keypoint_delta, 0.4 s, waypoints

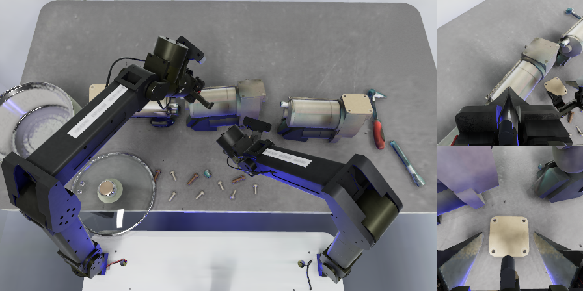R 105 836 307, 18 85 50, 94 -1 -33, 81. L -45 671 415, 44 78 45, 72 0 -70, 0. Camera 861, 0 94 35, 100 0 0

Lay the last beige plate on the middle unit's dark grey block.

R501515499496500501504499498 L500500500
